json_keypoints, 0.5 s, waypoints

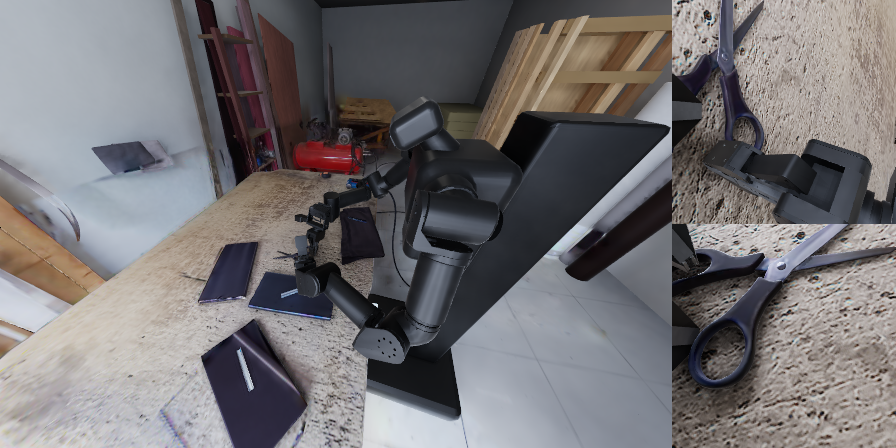R 422 -14 17, 9 33 -94, -28 -90 -34, 0. L 438 51 30, 38 -72 -58, -88 -47 0, 0. Camera 145 573 700, 21 -76 -62, -96 -27 0
{"right": {"points": [410.6, -53.5, 130.0, 424.6, -4.7, 20.8, 419.0, -22.6, 13.9]}, "left": {"points": [392.2, 137.5, 100.1, 429.1, 46.7, 30.1, 446.8, 56.1, 30.1]}}

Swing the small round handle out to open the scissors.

{"right": {"points": [450.5, -89.1, 130.4, 465.1, -40.7, 21.2, 459.5, -58.6, 14.3]}, "left": {"points": [390.5, 137.7, 97.0, 426.7, 47.2, 26.3, 444.4, 56.5, 26.2]}}
